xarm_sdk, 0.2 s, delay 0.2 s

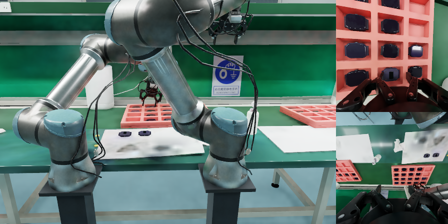R 368 -322 435, 48 -2 -88, 1 100 -2, 87. L 784 31 23, -1 19 -98, -4 98 19, 73. Camera -734 -36 503, 95 -3 -33, -4 -100 0
right.set_servo_cartesian([368.2, -321.9, 435.3, -178.7, 28.4, 179.8])
right.set_gripper_position(848)
left.set_servo_cartesian([784.4, 30.7, 23.1, 169.1, -0.1, -177.8])
left.set_gripper_position(704)

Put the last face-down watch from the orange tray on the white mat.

left.set_servo_cartesian([783.3, 43.2, 24.1, 169.0, -0.1, -177.7])
left.set_gripper_position(698)
